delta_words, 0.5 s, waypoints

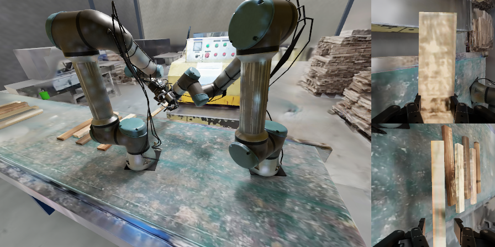R -162 391 871, -64 71 30, -64 -70 30, 50. L -134 397 966, 64 71 -29, 65 -71 -29, 49. Camera 571, -2 51 86, 100 4 0

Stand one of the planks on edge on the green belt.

R right 0 tipaway 0 close 41 L right 0 close 40
